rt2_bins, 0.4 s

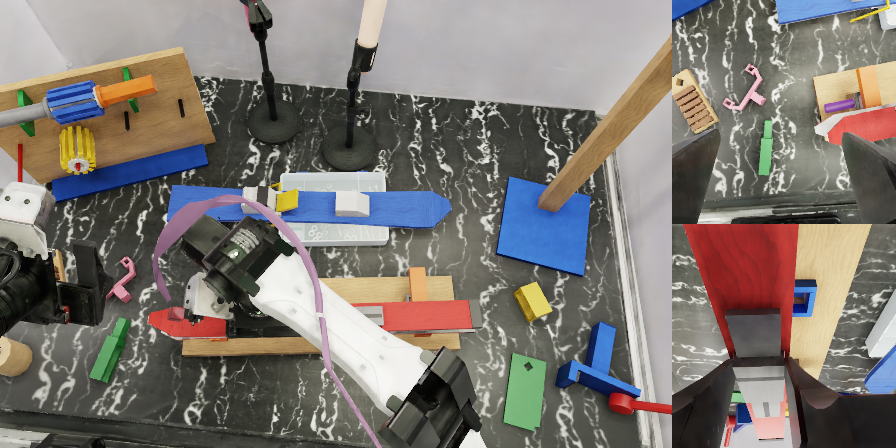R 241 30 142, -2 -1 -100, 99 13 -2, 36. L 232 299 286, 76 -6 -65, -8 -100 -1, 91. Camera 57 -41 893, 41 3 -91, 10 -100 1

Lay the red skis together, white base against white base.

0 128 128 125 128 128 128 255 128 128 128 128 128 128 0
